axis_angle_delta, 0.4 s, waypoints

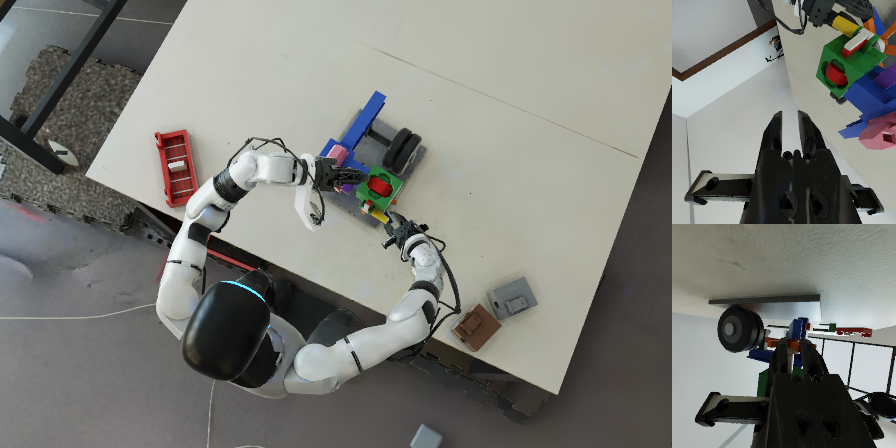R 376 -143 69, 47 69 -55, -85 52 -8, 18. L 374 -68 279, 43 -80 -41, 19 52 -83, 20. Camera 27 -169 1398, 21 9 -97, 41 -91 0

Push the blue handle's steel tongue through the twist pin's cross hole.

right position: 0.2 0.0 0.1; rotation: -0.10 0.99 -0.14 4.3; gripper: 1.8
left position: 0.0 0.0 0.0; gripper: 2.0
